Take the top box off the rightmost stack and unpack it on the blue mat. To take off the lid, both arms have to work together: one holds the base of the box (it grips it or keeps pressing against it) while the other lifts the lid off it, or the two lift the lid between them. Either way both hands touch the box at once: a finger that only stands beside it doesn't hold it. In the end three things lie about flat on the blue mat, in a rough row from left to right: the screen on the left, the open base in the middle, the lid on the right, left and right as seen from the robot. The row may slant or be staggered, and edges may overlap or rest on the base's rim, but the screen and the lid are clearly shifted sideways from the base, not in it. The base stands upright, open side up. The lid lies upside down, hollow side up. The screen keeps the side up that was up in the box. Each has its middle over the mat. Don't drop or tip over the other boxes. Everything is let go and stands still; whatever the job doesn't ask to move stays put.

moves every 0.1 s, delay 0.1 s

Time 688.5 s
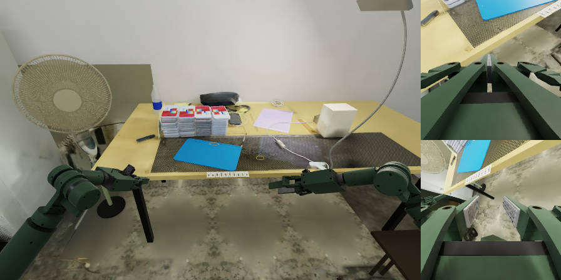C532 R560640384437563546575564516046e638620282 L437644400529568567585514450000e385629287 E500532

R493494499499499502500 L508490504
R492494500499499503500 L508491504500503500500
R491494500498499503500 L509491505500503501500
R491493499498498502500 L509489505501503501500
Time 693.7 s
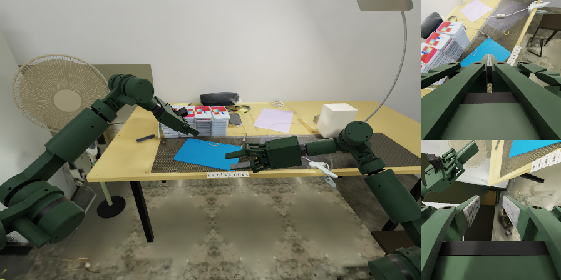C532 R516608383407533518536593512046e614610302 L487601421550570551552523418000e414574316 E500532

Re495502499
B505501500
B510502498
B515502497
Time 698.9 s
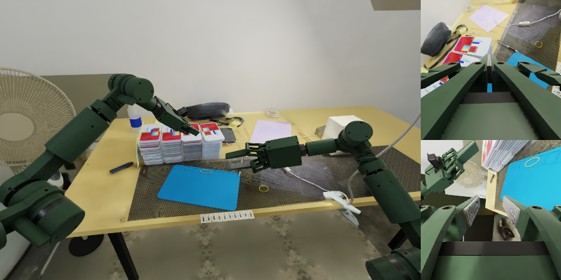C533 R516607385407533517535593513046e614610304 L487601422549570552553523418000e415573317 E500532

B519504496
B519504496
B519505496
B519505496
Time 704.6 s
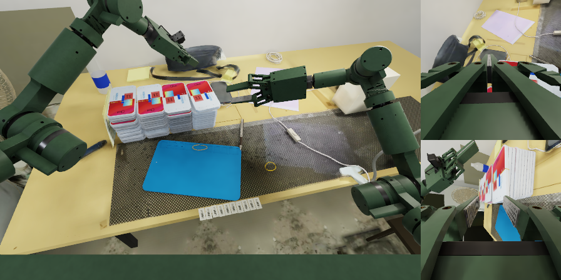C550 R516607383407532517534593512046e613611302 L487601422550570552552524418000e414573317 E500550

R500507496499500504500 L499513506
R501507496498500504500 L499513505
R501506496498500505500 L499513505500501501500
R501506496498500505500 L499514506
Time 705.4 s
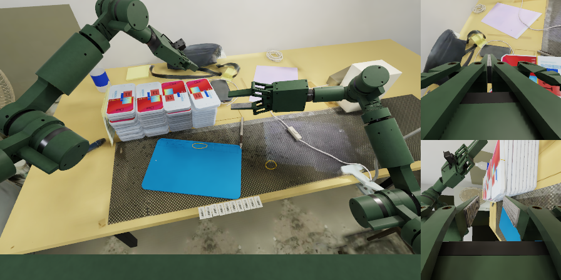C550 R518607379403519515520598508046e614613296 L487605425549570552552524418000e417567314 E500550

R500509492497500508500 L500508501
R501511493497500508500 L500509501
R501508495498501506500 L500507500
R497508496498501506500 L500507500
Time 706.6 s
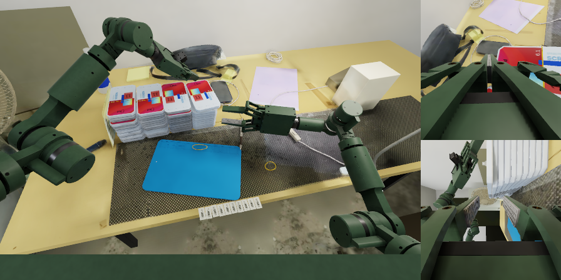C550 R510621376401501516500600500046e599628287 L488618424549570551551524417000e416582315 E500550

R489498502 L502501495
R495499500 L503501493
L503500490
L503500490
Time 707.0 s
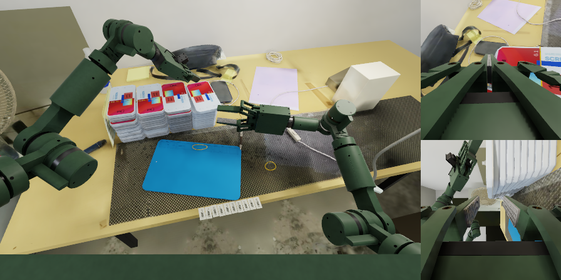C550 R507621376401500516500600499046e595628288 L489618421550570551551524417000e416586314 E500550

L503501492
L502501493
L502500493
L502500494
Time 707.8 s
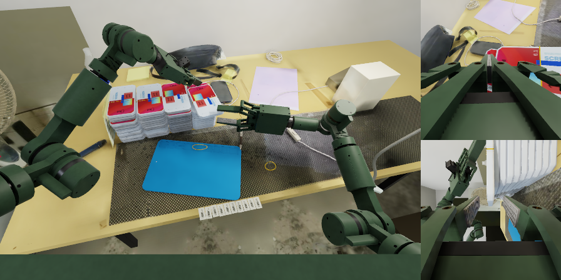C550 R507621376401500516500600500046e595628288 L490618416549570551551524417000e416591312 E500550

L501501497
L501501497
L501500497e504505496
L501500497e504505496
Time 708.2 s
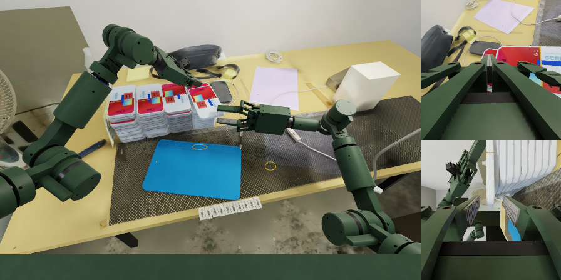C550 R507621376401500516500600500046e595628288 L491618415549570551551524418000e417593312 E500550

L502500497
L501500497
L501500497
L501500498
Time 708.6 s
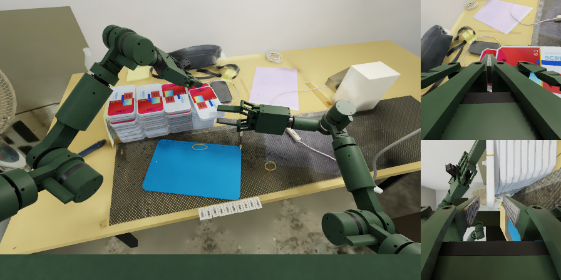C550 R507621376401500516500600500046e595628288 L491618413550570551551524417000e418594311 E500550

L501500498
L501500497
L501500497
L501500498
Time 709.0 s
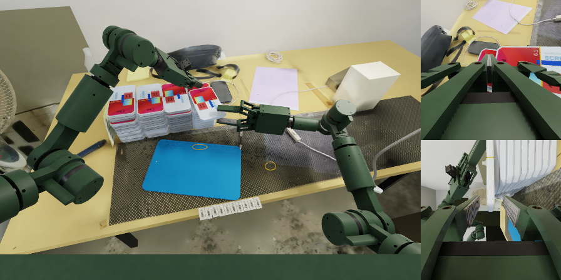C550 R507621376401500516500600500046e595628288 L492618412550570551551524417000e418594311 E500550

L501500498
L500500498
L500500498
hold
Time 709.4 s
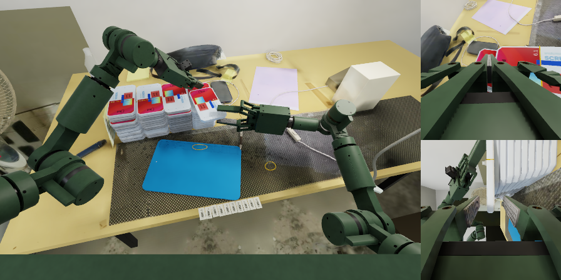C550 R507621376401500516500600500046e595628288 L492618412550570551551524417000e418595310 E500550

hold
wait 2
R501500500500499500495 L499494500500500500505
R502499500500499500495 L498489501
R502499500500499500489 L499491501
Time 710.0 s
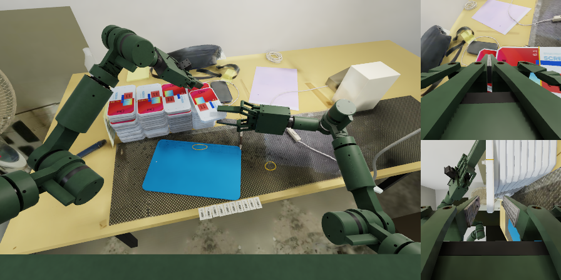C550 R507621376401500516500600499041e595627288 L492616412550570551551524417000e418594311 E500550

R501500500500499500489 L499492501
R501500500500500500489 L498490501
R500500500500500500489 L498490501
R500500500500500500489 L499494501
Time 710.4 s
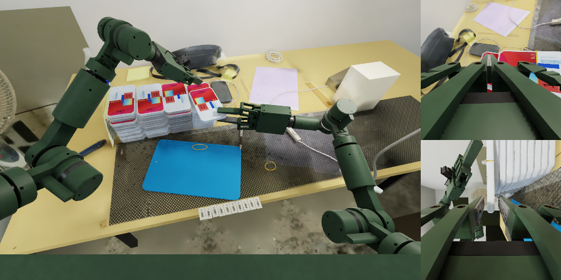C550 R507621376401500515500600499025e595627288 L491613412550570551551524417000e418592312 E500550

R500499500500500500489 L499494500
R500499500500500500491 L499493500
R500500500500500500492 L499493500
R500500500500500500493 L499494500
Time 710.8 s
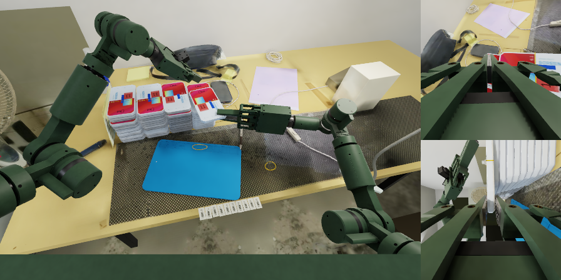C550 R507621376401500515500600500011e595627288 L490611412549570551551524417000e417590312 E500550

R501494500500500500494 L498493499
R501489500500500500495 L497491499
R501487500501500500495 L497491499
R501486500500500500505 L497491498e503499499
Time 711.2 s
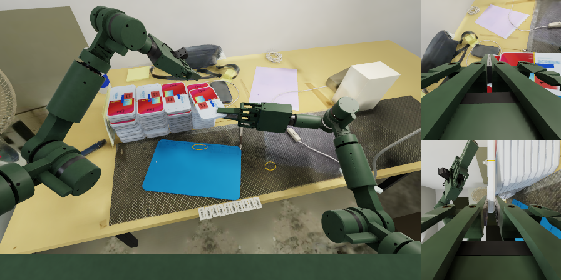C550 R508618376401500515500600500010e595627289 L489608411549570551551524417000e417589312 E500550

R501492500 L498494499
R500497500 L500497500
R500499501
hold
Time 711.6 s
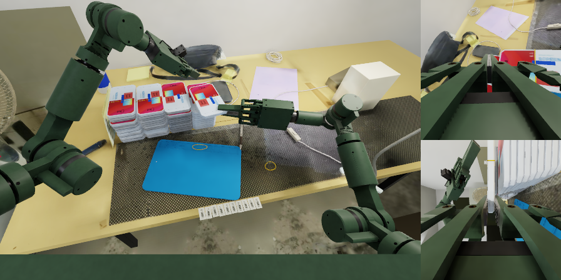C550 R508616376401501515501600499010e595627289 L489606411549570551551524418000e418589312 E500550

hold
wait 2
R501499494 L498500495502503501514
R502499489 L496500489503505501506
R503501487 L495502487502506502505
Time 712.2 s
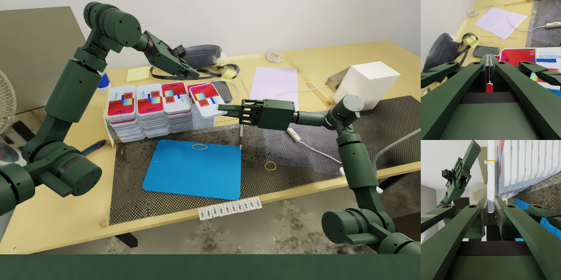C550 R508615374401500515500600499010e595628287 L488606409551569551548527416007e417591312 E500550

R503501487 L494502487502506502500
R503500487 L494500488502506502500
R502500491 L496501491502504502505
R502500491 L496500491502504501506
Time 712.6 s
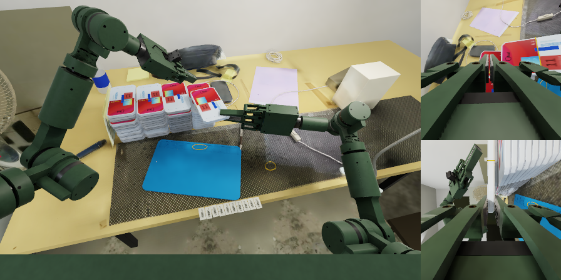C550 R510615369401500515500600499010e595632282 L486606404553570549540531413002e413595311 E500550

R503500488 L495501488502506502506
R503500487 L494501487502506502505
R502500487 L494501487502506502500
R502500487 L494501488502506502500
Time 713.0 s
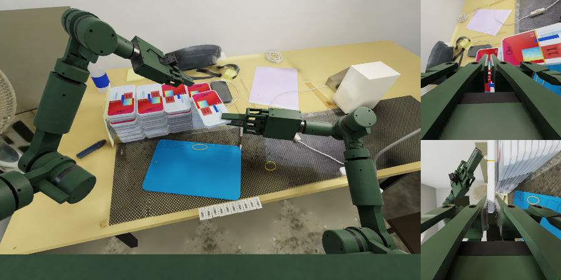C550 R511615364401500515500600499010e595634278 L484607399555570546531535411003e411598311 E500550

R502500490 L496500491502504501500
R502500491 L496501491502504501505
R503500489 L495501488502506502505
R503500487 L494501487502506502505
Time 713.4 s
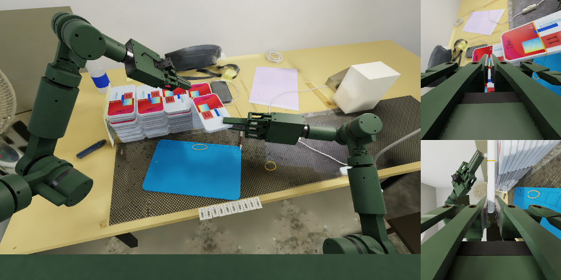C550 R512615359401500515500600499010e595637274 L482607394557570544523538410004e408600310 E500550

R503500487 L495501487503506502500
R503500487 L495501487503506502500
R502500490 L496501491501504502500
R501501491 L495500491501505502505
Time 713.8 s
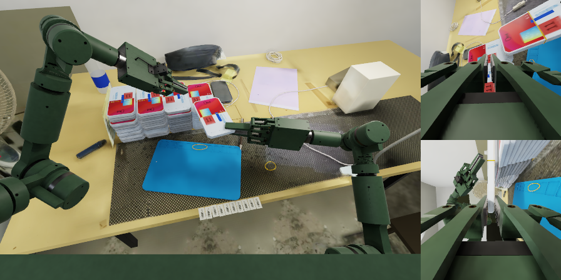C550 R513615354401500515500600499010e595639270 L480607389558570542514542410005e404602309 E500550

R500502490 L495499488503506502505
R500502489 L494500488503506502500
R500501489 L494502487502506502500
R500501489 L494501487502506502500
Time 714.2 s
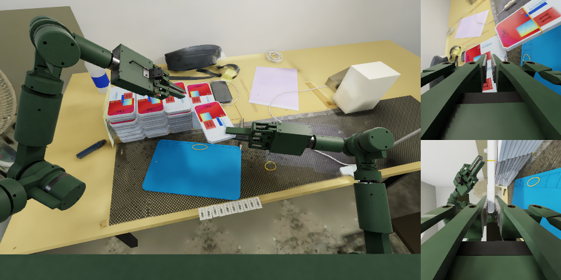C550 R513616349401501515500600499010e595640266 L477607384560570539504545411008e402604309 E500550

R500501492 L496500491502504501500
R499502492500501499500 L496500491502504501500
R498502491 L495501488502506502500
R498502490501500499500e504503490 L494501488502506502500
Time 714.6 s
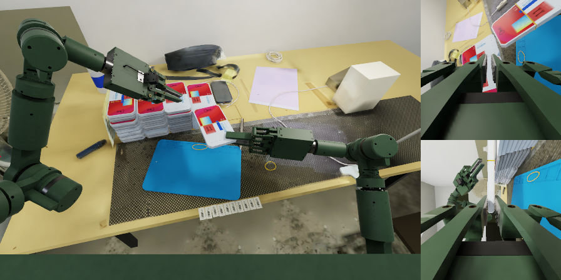C550 R513617346401501516501600500010e595642262 L475608379561570536496548413008e399605308 E500550

R498503490e505503490 L494501488502506502500
R498504490500501499500 L495501487502506502500
R499502493 L496500490502504502500
R497502494500501498500 L496500491502504502506
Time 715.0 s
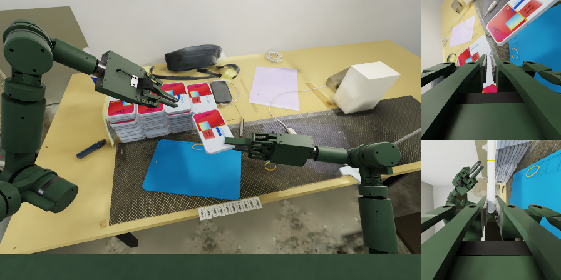C550 R512618342401502517503600501010e595643257 L473608374562571534488551415008e396606307 E500550

R495504494500502497500 L495500488502506502506
R495504493500502497500 L494501487502506502505
R495504493501502497500 L494501488503506502500
R495504494501502497500 L494501488503506502500
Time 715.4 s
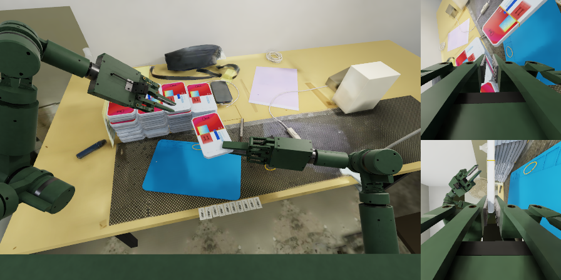C550 R510620339402507520507600501010e594644254 L471608369562572531478554418012e394607307 E500550

R496503495 L496500491502504501500
R495503495500501498500 L496500490501504501505
R494505495500502497500 L495501488502506502505
R493505494501502497500e502501491 L495501488503507503500
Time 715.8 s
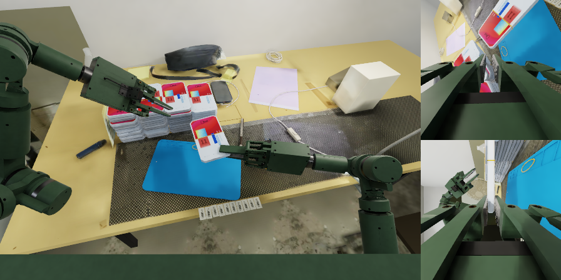C550 R508622337403511522511599501010e593645250 L469609364563573528471555422015e391607306 E500550

R493505494501501497500e502501491 L494501487502506502500
R494506494500501497500 L494500487502506502500
R495503496 L496500491502504502500
R494504495500502498500 L497502491502504502500
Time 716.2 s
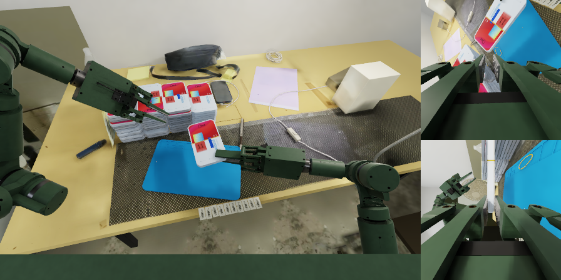C550 R505624335404514524515599502010e592645246 L467609359563574525463557427015e389608305 E500550

R493505494501503496500 L497503488503507502500
R492506493501502496500 L496503488503507502500
R491506493501502497500 L496504488502507502500
R493505495 L497503489502506502500
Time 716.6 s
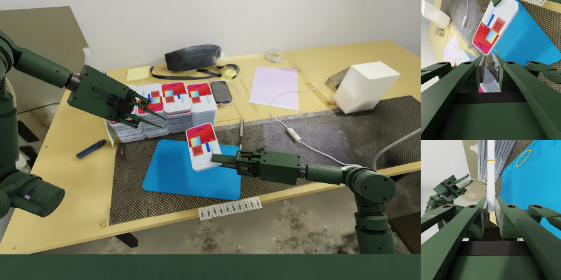C550 R502626332406519528520598503010e590645242 L465610354563575521453558434015e387609305 E500550

R492505494500502497500 L497504490503506502505
R491507493500503496500 L498506490503508503505
R490506492501502496500 L498507489503508503500
R491507492501502496500 L498506489503508503500
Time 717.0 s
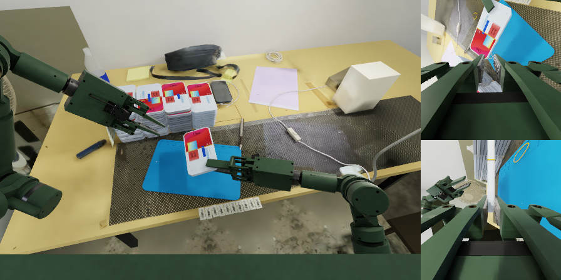C550 R499629330408523531526597503010e587645237 L464613349562576518444559442018e385609304 E500550

R494504495 L499504494501504502500
R494504495500501498500 L500504495502504501500
R492506494500502497500 L501507493503507502500
R490506493501503496500 L501508492503508503500
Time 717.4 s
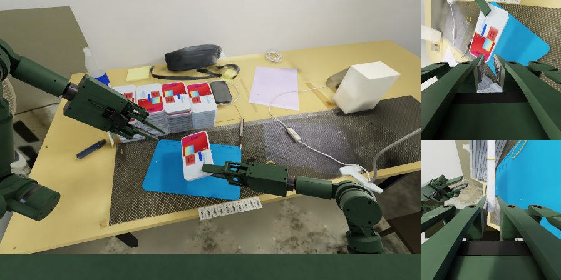C550 R496632327410527534530595503010e584644232 L464615346561578516437559450018e384610303 E500550

R490507492501503496500 L501508492503508503500
R494504495 L500505495502505502500
R494504495500501498500 L501506496502505502500
R492506494500502497500 L502509494502507502500
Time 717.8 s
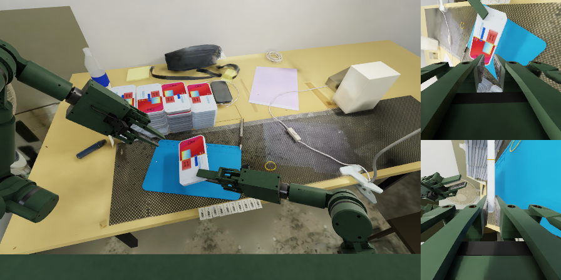C550 R493634325412531537535594503010e581642227 L464618344560579513431559459018e383610303 E500550

R490506492500502496500 L502510493502507502500
R490507492501502496500 L502510493503508503500
R494503495 L502506496502505502500
R498505498 L502506497502505502500
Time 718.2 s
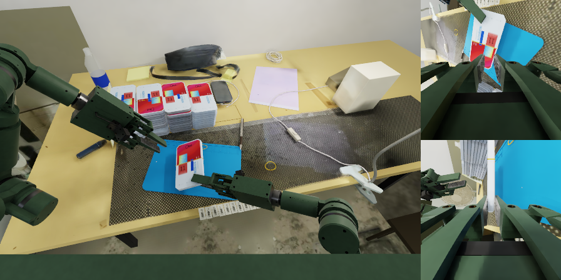C550 R490637323415534540539592503010e578641222 L465622341558581510425558467018e383611302 E500550

R500509500 L503510495503508502500
R500512500e509502497 L503512493503508503500
R500510500e508502498 L502510494503507503500
R500506500 L503510494503508502500
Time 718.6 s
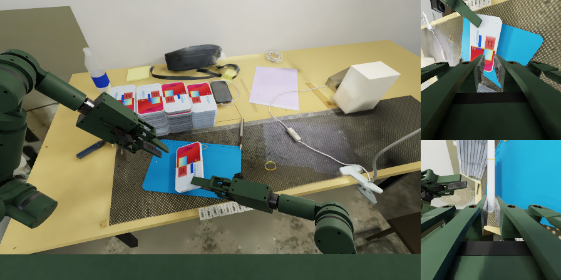C550 R489641323415534540539592503010e580641221 L466626339556583507420556480018e383612302 E500550

R500503500 L503511494503508503500
R500503500 L503512493503508503500
R500503500 L502510494503508502500
R498499500500500498514 L502507497501504501500
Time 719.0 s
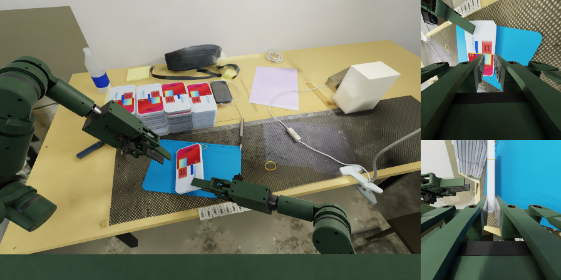C550 R489642323415534540539592503010e580641221 L467631336553585504416553493018e383613301 E500550

R496495500500500496512 L502505500
R496497500501500491518 L502504500
R497502500502500486510 L502504500
R501503501502500485507 L503505500
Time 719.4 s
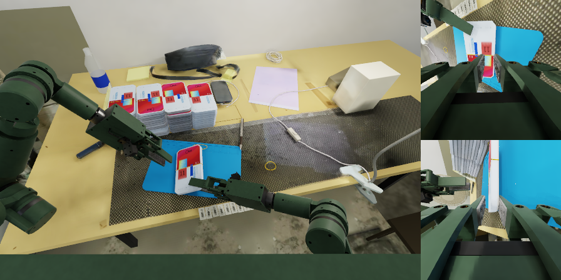C550 R488643322421546540552586504028e577641225 L468633336553585504416553493018e383614301 E500550

R505504501501500484500e495500525 L503505500
R509502502501500489500e504502522 L502504500
R512499503501500495500 L502504500
R509499501 L501503500
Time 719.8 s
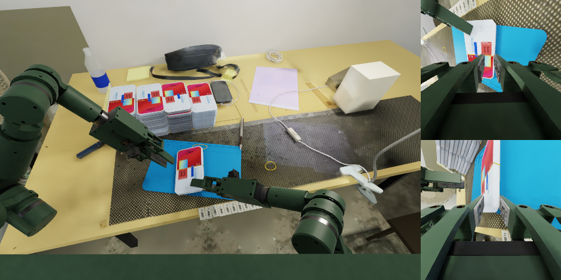C550 R492644323429558541565576505028e575641232 L469635336553585504416553493018e383614300 E500550

R509499501 L501503500
R512500501 L502503500
R510500502e511503505 L501502500
R508495503e508502509 L501503500
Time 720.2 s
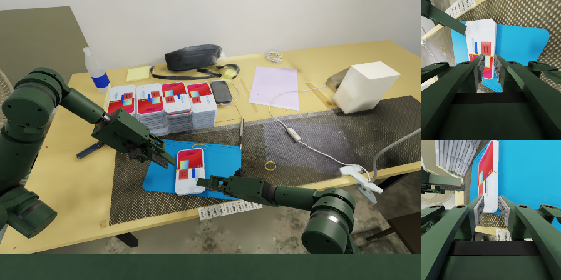C550 R496644323429558541565576505028e577641234 L470636336553585504416553493018e384615300 E500550

R508490503 L502504500
R505492503 L502503499
R501496507496496496500 L502502500
R501498511492493492500 L502503500
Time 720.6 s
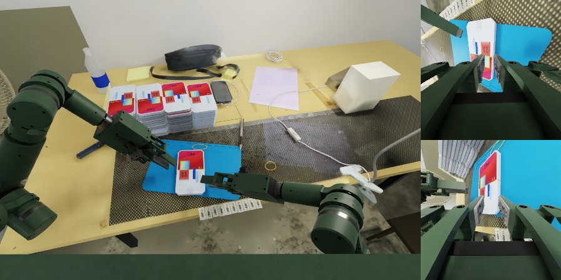C550 R498642324430561537567574504028e577641242 L471637337553585504416553493018e384616299 E500550

R500495512495495494500 L501503500
R499496511495495495496e501490543 L501502500
R500499510494494494500e504487546 L501502500
R502498512495495494500 L501502500
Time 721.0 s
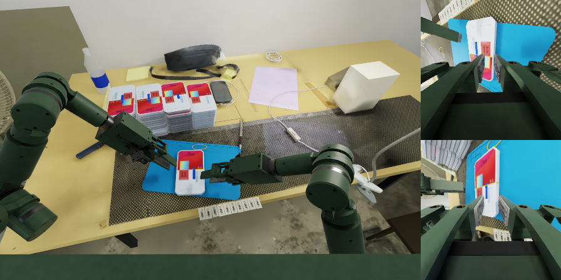C550 R498641329434571524574568504025e574636261 L471639337553585504416553493018e384616299 E500550

R500498509495496496500 L501502500
R499498508496496496500 L501502500
R500499508496496496500e505487527 L501502500
R500499507496497496500e508488526
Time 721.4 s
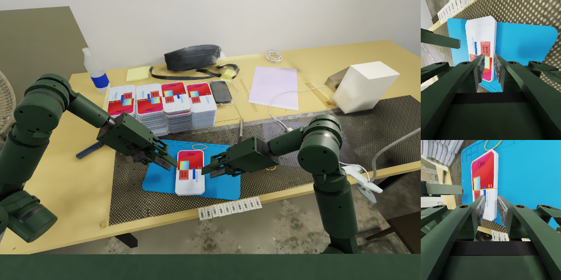C550 R498641332437576515577563505024e574631273 L471639337553585504416553493018e384617298 E500550

R502499507497497496500 L501501500
R501499506497497497500 L501501500
R500499506497498498500 L501501499
R500499504498498498500 L500501499
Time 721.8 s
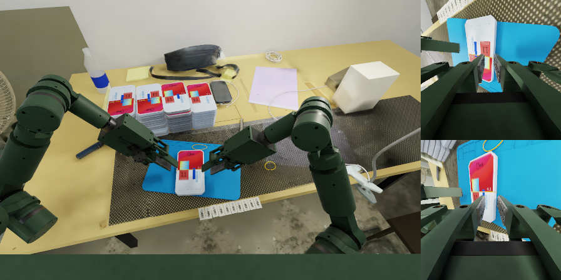C550 R498641334440580509580560505024e575626282 L472640337553585504416553493018e384617298 E500550

R500499503499498498496 L500501500
R500499503498498498500e507492513
R500500504498499498500e508492514 L501501500
R502500505499499498500
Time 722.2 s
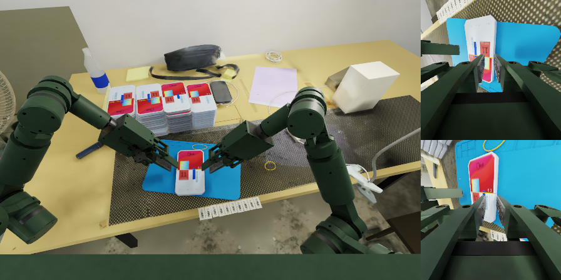C550 R498641335442581505581558505020e576623286 L472640337553585504416553493018e384617298 E500550

R501500503498499498500
R500500502498499499500
R500499502499499499500 L500500500
R500499503499498498500 L500501500
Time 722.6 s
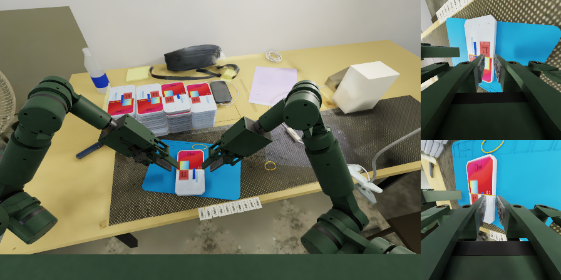C550 R499641337444583502583556505020e577620289 L472641337553585504416553493018e384617298 E500550

R500499503
R500499502498499499500e505493508 L501500500
R500500502e505492509
R501500504499499498500 L500501500
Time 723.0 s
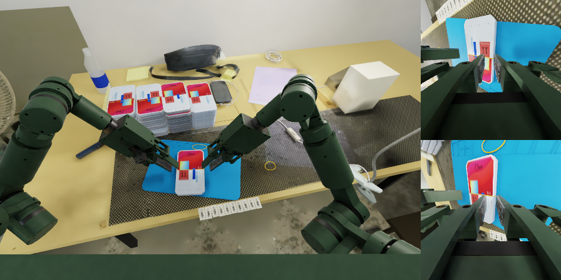C550 R498641338445584499583555506020e577617292 L472641336553585504416553493018e384618298 E500550

R501500503
R500499502499499499500
R500500501498499499500
hold
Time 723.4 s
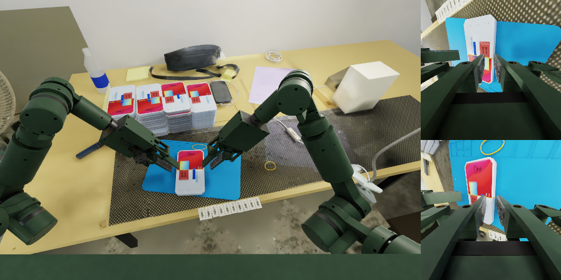C550 R499641338447585497584553506020e577615294 L472641337553585504416553493018e384618298 E500550

hold
hold
hold
R497504499500501500500 L502504500501501500500
R493509498500503500500 L502509501501503500500
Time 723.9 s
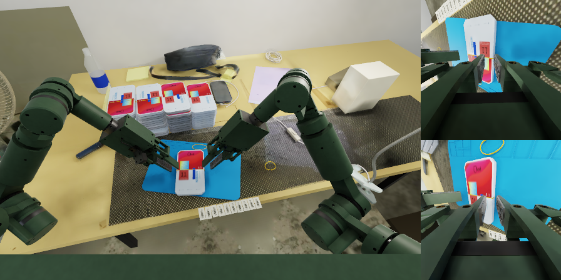C550 R498642338447585497584553506020e577616294 L472642337553585504416553494018e384618297 E500550

R492511497500504500500 L502511501500503500500
R495510498 L502510500
R497509499 L502509499
R496505499 L504505500
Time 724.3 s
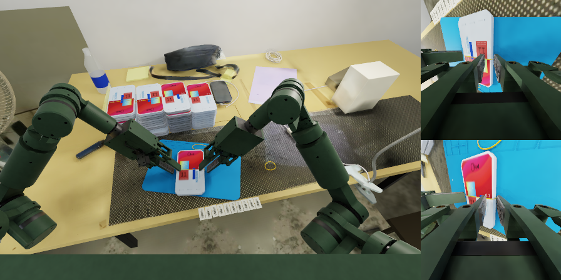C550 R495646338447585499585553503020e576618291 L473646337553585503416553496018e384619296 E500550

R494501499 L506501500
R494500500e502496504 L506499500
R495500500e503496505 L505499501
R498498500 L503497500
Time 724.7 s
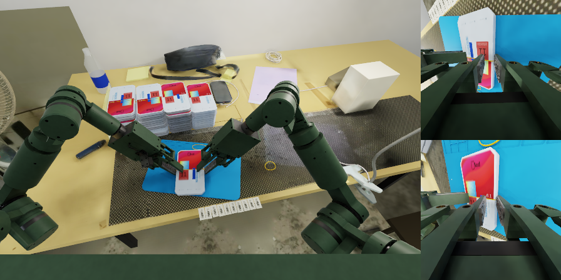C550 R494647338447585499585553503021e576617292 L475647337553585503415553496020e385619296 E500550

R498494500 L502494500
R499491500 L501491500
R499490500 L501490500
R504493500 L507493500
